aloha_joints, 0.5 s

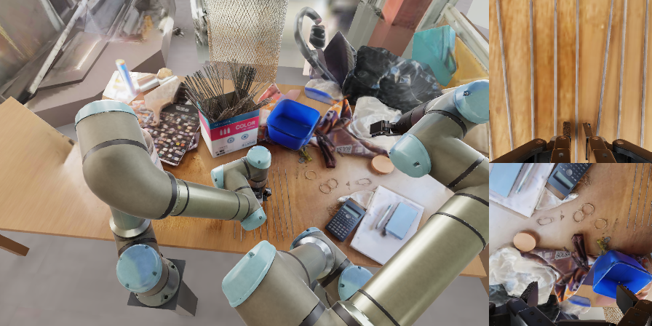R joints 44 -127 110 -96 -69 -41, 380 -369 422, 50 0 -87, 0 100 0, 88. L joints 31 -78 128 -141 -90 -65, 338 -4 13, 0 0 -100, -10 99 0, 15. Camera -156 16 997, 57 3 -82, 9 -100 3
[0.533, -1.360, 2.237, -2.458, -1.570, -1.128, 0.17, 0.771, -2.210, 1.924, -1.678, -1.213, -0.711, 1.00]

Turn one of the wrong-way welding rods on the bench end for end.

[0.533, -1.368, 2.232, -2.446, -1.570, -1.128, 0.17, 0.771, -2.210, 1.924, -1.678, -1.213, -0.711, 1.00]
